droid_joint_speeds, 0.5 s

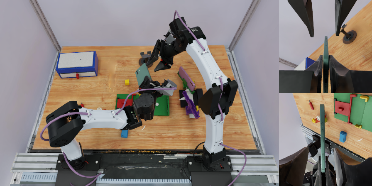R joints 21 118 129 -74 -35 40, 371 -38 272, 14 67 -73, -13 -72 -68, 44. L joints -67 96 56 43 -56 48, 308 -22 260, 98 -20 2, -12 -69 -71, 8. Camera -196 -4 958, 52 2 -85, 1 -100 -2

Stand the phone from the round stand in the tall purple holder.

[0.00, 0.00, 0.00, 0.00, 0.00, 0.00, 0.51, 0.00, -0.08, -0.08, -0.01, 0.00, -0.04, 1.00]
